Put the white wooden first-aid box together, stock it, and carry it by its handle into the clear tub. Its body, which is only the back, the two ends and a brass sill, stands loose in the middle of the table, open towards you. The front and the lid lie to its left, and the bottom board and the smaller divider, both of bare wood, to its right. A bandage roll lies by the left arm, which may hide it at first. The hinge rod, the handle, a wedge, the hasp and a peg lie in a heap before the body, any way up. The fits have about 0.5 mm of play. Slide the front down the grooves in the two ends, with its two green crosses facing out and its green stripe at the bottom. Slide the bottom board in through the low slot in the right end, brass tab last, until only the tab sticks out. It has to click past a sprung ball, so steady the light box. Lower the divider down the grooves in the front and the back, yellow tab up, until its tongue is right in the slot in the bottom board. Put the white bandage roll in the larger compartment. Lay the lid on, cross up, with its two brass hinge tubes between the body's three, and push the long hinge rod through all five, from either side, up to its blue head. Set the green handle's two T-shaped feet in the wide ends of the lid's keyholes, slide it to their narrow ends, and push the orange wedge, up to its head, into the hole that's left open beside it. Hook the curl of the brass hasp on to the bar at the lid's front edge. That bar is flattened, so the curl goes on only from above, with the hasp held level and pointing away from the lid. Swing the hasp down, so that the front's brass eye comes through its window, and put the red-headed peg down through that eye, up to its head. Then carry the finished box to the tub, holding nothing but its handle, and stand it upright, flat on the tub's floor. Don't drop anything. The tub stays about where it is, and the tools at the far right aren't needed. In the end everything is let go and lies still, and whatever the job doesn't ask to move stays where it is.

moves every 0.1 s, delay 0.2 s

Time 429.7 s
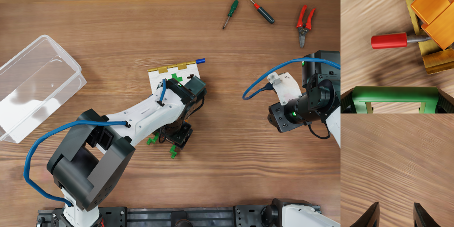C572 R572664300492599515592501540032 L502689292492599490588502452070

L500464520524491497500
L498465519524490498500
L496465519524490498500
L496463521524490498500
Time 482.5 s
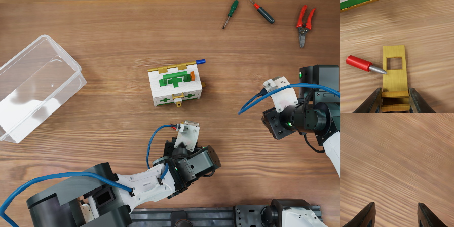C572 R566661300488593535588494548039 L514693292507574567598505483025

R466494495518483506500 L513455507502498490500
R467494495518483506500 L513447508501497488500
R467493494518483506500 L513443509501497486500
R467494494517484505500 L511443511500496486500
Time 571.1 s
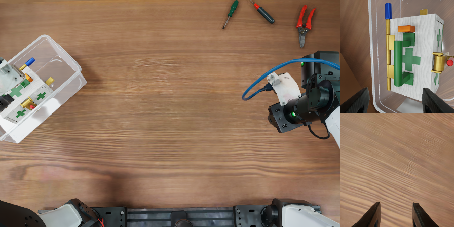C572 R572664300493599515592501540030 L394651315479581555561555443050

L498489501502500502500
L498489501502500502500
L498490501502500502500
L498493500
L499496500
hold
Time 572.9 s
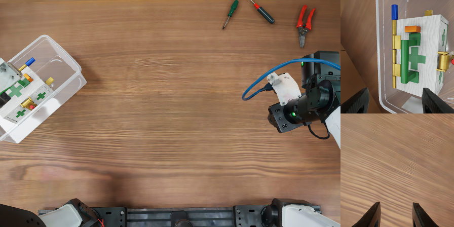C572 R572664300493599515592501540030 L393648315478579557561557444050

hold
hold
hold
hold
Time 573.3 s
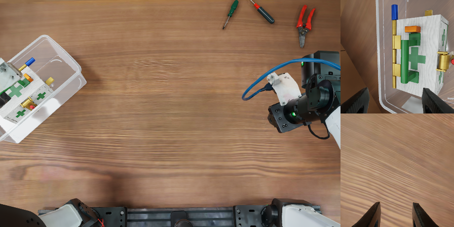C572 R572664300493599515592501540030 L393648315478579557561557444050

done
